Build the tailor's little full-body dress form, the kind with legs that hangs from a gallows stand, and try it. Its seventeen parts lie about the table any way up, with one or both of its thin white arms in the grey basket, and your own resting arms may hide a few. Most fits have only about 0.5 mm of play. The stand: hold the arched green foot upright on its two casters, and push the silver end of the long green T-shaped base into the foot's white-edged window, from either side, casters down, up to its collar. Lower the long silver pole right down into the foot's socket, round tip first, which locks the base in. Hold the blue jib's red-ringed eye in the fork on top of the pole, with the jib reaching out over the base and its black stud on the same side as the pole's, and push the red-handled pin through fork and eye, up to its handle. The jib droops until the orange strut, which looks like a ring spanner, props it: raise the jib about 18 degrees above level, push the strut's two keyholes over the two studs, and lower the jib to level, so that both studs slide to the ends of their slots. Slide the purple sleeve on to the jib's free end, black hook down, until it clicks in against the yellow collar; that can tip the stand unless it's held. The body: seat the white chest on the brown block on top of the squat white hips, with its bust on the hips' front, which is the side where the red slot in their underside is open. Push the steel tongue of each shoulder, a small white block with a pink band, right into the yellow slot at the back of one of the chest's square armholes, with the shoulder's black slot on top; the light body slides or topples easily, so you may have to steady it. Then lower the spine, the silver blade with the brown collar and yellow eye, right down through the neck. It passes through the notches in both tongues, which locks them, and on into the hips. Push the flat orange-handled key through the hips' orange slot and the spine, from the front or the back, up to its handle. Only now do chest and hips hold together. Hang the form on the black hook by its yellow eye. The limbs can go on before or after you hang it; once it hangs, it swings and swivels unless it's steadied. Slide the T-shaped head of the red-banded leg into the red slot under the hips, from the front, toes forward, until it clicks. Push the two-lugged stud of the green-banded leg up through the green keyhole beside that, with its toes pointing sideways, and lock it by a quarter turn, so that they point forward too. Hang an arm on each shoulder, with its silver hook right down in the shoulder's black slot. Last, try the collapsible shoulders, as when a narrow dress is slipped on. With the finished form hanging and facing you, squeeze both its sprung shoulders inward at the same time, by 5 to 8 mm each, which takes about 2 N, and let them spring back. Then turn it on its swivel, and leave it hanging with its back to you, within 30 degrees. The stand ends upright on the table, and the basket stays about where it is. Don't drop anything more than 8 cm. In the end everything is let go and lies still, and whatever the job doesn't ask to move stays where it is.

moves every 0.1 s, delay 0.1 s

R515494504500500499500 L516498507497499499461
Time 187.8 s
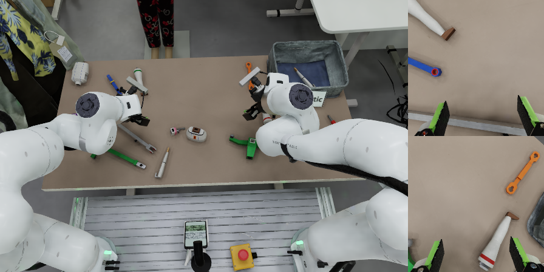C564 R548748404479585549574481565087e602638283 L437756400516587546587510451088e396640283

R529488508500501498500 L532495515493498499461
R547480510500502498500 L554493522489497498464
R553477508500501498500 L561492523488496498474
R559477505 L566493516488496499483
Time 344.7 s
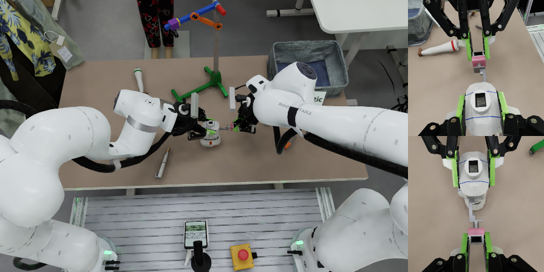C564 R529747381451587499499500600021e612639287 L510746380586551502502500400041e408642298

L500500500500500500460
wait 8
R498500500
R495501500499500501490
R493501501
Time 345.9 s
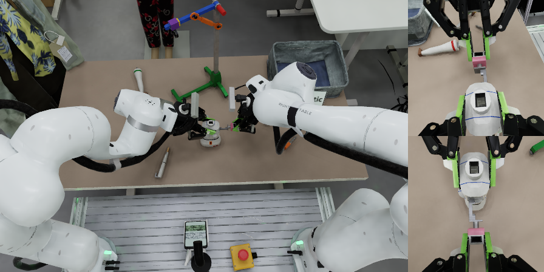C564 R529747380450587499499501600021e611639287 L510746380586551502502500400041e408642298

R494501501
R495499500
R495499499
R494500500
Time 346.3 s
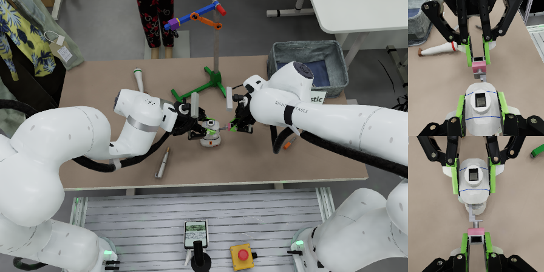C564 R526747380450587498498501600021e610639289 L510746380586551502502500400041e408642298

R494500500
R494500501
R494499500
R493500500
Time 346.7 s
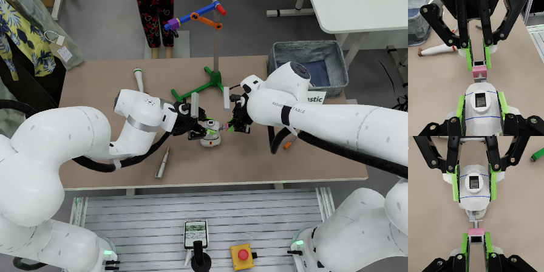C564 R524747381450587498498501600021e609639289 L510746380586551502502500400041e408642298

R492500500
R494500500
R495500500
R494500500
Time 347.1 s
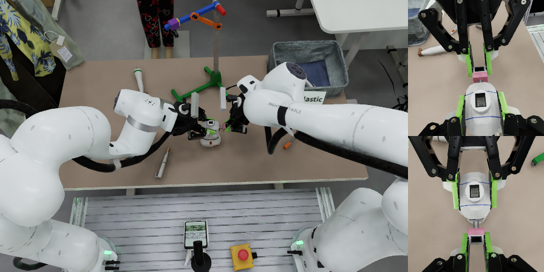C564 R522747380450587498498501600021e608639290 L510746380586551502502500400041e408642298

R495500500
R494500501
R494500500
R495500500
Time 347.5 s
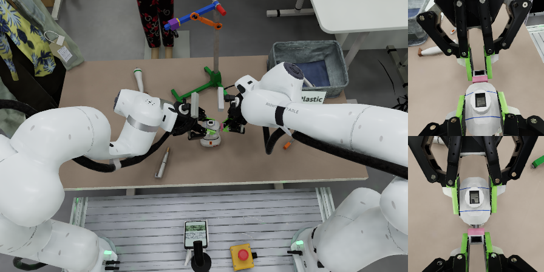C564 R519747380450587498498501600021e607639291 L510746380586551502502500400041e408642298

R496500500
R497500500
R495500500
R495500500
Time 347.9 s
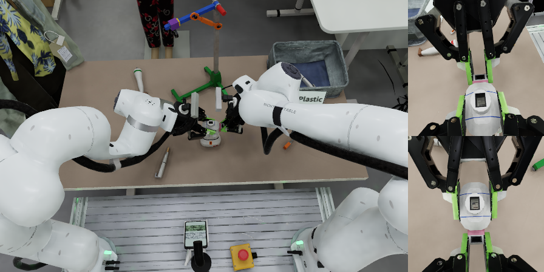C564 R518747380450587498498501600021e606639291 L510746380586551502502500400041e408642298

R497500500
hold
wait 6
R501500500
hold
